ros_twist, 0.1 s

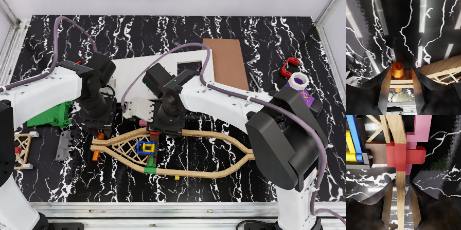R 291 -19 16, 0 26 -97, 100 -6 -1, 26. L 283 187 23, 3 -2 -100, -8 -100 2, 31. Camera -10 -11 724, 45 -1 -89, 0 -100 1

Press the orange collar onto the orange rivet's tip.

right_twist: {linear: {x: 0.000, y: 0.000, z: 0.000}, angular: {x: 0.00, y: 0.00, z: 0.00}}
right_gripper: {position: 0.026}
left_twist: {linear: {x: 0.003, y: -0.003, z: 0.002}, angular: {x: 0.01, y: 0.04, z: -0.01}}
left_gripper: {position: 0.031}
